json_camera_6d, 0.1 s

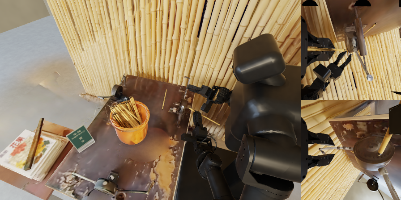R 283 -86 1064, -49 -24 84, -73 -41 -54, 32. L 302 86 972, 7 -76 65, 25 -62 -75, 9. Camera 840, 0 -69 -72
{"right": {"position": [0.283, -0.086, 1.064], "rotation": [-0.471, 0.882, -0.025, -0.735, -0.407, -0.542], "gripper": 0.032}, "left": {"position": [0.302, 0.086, 0.972], "rotation": [-0.967, -0.211, -0.143, 0.246, -0.620, -0.745], "gripper": 0.009}}

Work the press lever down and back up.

{"right": {"position": [0.283, -0.083, 1.051], "rotation": [-0.482, 0.874, -0.059, -0.736, -0.441, -0.515], "gripper": 0.032}, "left": {"position": [0.297, 0.087, 0.944], "rotation": [-0.911, -0.337, -0.239, 0.398, -0.555, -0.731], "gripper": 0.000}}
